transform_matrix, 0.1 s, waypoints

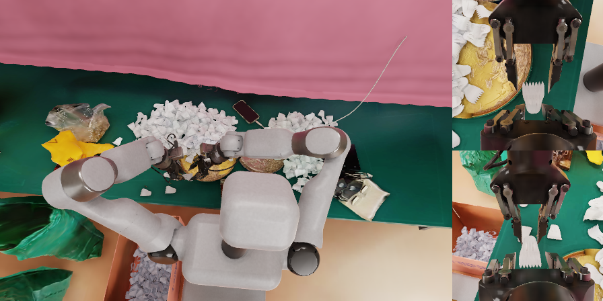R 324 201 133, -15 60 -79, 97 24 0, 46. L 316 230 125, 7 -28 -96, -97 -24 0, 25. Camera -116 31 1236, 46 2 -89, 8 -100 2
right matrix: -0.189 0.970 -0.151 0.324 0.766 0.242 0.595 0.201 0.614 -0.003 -0.789 0.133; gripper: 0.046
left matrix: 0.232 -0.970 0.074 0.316 -0.929 -0.243 -0.280 0.230 0.290 -0.003 -0.957 0.125; gripper: 0.025

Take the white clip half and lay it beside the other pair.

right matrix: -0.196 0.969 -0.151 0.326 0.766 0.247 0.594 0.190 0.613 0.001 -0.790 0.149
left matrix: 0.228 -0.971 0.070 0.316 -0.930 -0.239 -0.280 0.230 0.289 -0.001 -0.957 0.124; gripper: 0.018
